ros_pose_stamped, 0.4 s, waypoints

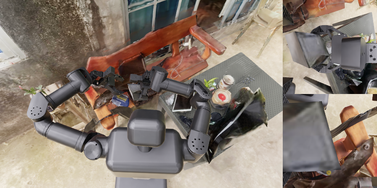R 442 47 177, -4 36 -93, 99 11 0, 93. L 429 139 268, 8 -78 -62, -99 -11 1, 94. Camera -151 22 1223, 49 0 -87, 3 -100 1
right_pose: {position: {x: 0.4420, y: 0.0471, z: 0.1774}, orientation: {x: -0.654, y: -0.734, z: -0.123, w: 0.137}}
right_gripper: {position: 0.0931}
left_pose: {position: {x: 0.4294, y: 0.1390, z: 0.2679}, orientation: {x: 0.671, y: -0.598, z: 0.325, w: 0.294}}
left_gripper: {position: 0.0939}

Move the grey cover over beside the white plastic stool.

right_pose: {position: {x: 0.4417, y: 0.0473, z: 0.1776}, orientation: {x: -0.654, y: -0.734, z: -0.123, w: 0.138}}
right_gripper: {position: 0.0697}
left_pose: {position: {x: 0.4398, y: 0.0629, z: 0.2040}, orientation: {x: 0.671, y: -0.598, z: 0.327, w: 0.292}}
left_gripper: {position: 0.0941}
